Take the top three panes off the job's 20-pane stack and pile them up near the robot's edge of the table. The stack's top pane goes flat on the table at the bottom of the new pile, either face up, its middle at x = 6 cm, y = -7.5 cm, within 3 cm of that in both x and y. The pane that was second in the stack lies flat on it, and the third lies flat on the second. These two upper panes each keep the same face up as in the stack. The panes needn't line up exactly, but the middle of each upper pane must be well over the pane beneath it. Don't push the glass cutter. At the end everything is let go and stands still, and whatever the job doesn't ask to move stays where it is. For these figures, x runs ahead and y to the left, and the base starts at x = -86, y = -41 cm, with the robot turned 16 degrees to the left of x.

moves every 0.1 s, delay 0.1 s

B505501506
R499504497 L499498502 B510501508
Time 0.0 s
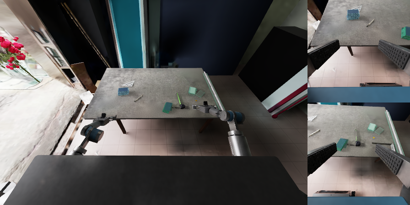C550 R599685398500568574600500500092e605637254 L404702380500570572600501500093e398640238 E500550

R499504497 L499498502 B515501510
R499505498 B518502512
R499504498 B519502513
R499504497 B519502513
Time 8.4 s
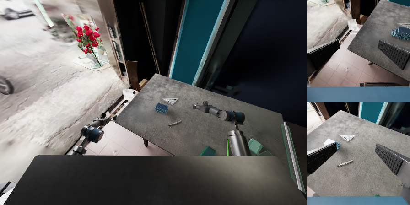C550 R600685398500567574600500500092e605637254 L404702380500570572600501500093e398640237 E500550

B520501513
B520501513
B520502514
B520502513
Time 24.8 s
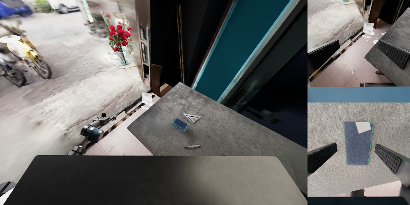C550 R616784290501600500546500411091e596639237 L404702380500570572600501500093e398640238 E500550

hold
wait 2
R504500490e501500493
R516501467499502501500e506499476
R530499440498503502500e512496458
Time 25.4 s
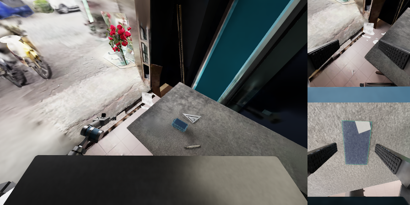C550 R616784287500600500545500411091e596639233 L404702380500570572600501500093e398640238 E500550

R543492420498503501500e516491442
R551483414e518485434
R552476412499500500500e518478434
R549471426501499499500e517475441
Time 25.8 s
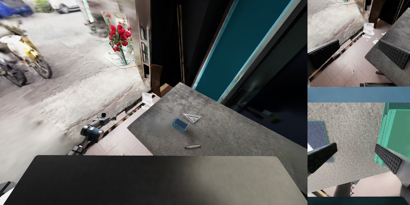C550 R634779254499600498543499410091e602635211 L404702380500570572600501500093e398640238 E500550

R540471446501498498500e513476454
R524480467e508484472
R509492483e503493488
R501498497
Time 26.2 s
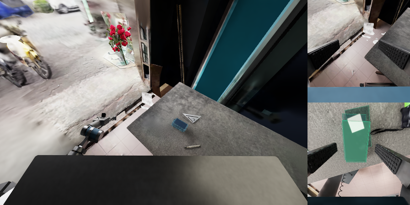C550 R648770233501600498545498411091e607627194 L404702380500570572600501500093e398640238 E500550

hold
hold
hold
R500509501e501503505
R497527500e503509518
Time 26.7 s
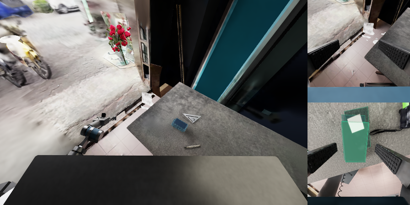C550 R648770233501600498545498411091e607627194 L404702380500570572600501500093e398640238 E500550

R494538500e504512526
R493530499e503510522
R497512502e501504510
R499502501
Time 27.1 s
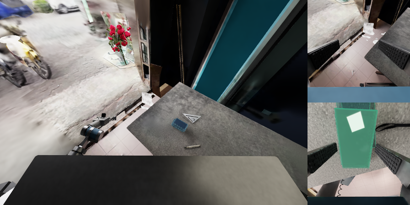C550 R645783233500600498545498411091e608631202 L404702380500570572600501500093e398640238 E500550

hold
hold
hold
R500500500500499500489
R500500500500499500489
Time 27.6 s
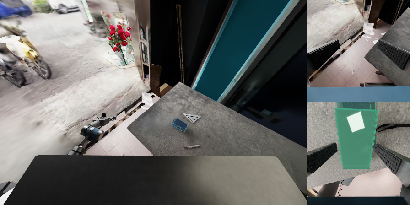C550 R646783233500600498545498411090e608631202 L404702380500570572600501500093e398640238 E500550

R500500501500500500491
hold
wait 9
R500494500
R500488500
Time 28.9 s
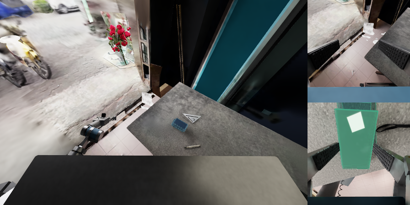C550 R646782234501600499546499411082e608631202 L404702380500570572600501500093e398640238 E500550

R500485499
R500489498
R500497499
hold
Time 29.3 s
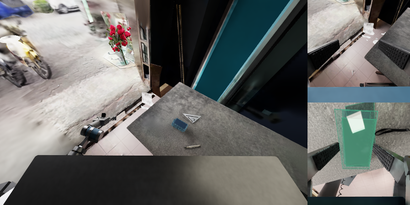C550 R647778235501600500546499411082e607630199 L404702380500570572600501500093e398640238 E500550

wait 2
R493500507e497501502
R477503527500500502500e491507512
R459504552500499504500e485513526
R450501571500499503500e479516536
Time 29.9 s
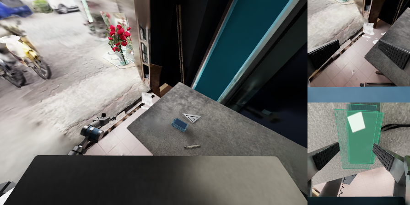C550 R640779241499600498546499411082e605631202 L404702380500570572600501500093e398640238 E500550

R449495582e475516542
R454488584501499499500e475513544
R464483576501499497500e477509541
R475482564501500497500e482505534
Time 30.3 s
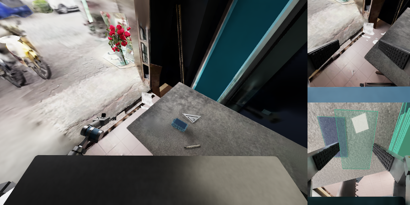C550 R620776274499600499545500411082e596637219 L404702380500570572600501500093e398640238 E500550

R487486540e489502522
R495494516e495500508
R499499503
hold
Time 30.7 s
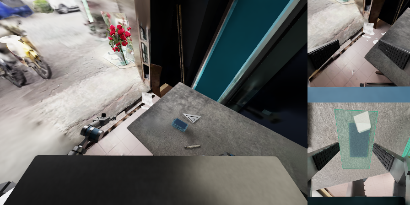C550 R614771291500600500546500411082e591639228 L404702380500570572600501500093e398640238 E500550

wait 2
R500503500e500500501
R502512501e503500507
R503522502e507501514
R504528503500500499500e510501520
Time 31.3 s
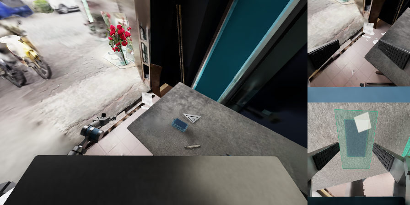C550 R614775288500600499545499411082e592639230 L404702380500570572600501500093e398640238 E500550

R502529502e511500522
R500528500e511500523
R498524501e510499522
R498518501e508498518
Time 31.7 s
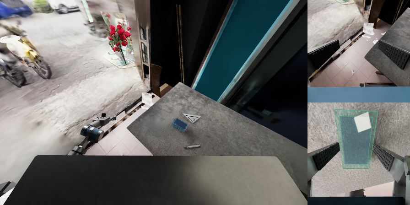C550 R614788288500600499545499411082e597639239 L404702380500570572600501500093e398640238 E500550

R498510499e505499509
R500503501e502499502
hold
hold
